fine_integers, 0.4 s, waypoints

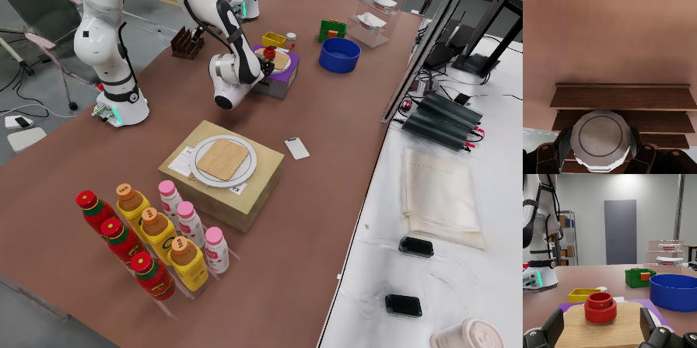R 401 -106 176, -4 100 0, 100 4 0, 82. L -50 48 71, -56 -11 -82, 21 -98 -1, 62. Camera 846 -1122 841, -22 55 -80, 90 44 6
40088,-10635,17592,-11807,-12235,-11848,8189,-4954,4761,7082,29287,3170,-9240,6227

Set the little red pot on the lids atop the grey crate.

40089,-10637,17594,-11803,-12226,-11842,8191,-5107,4310,6204,29240,3153,-9236,2272
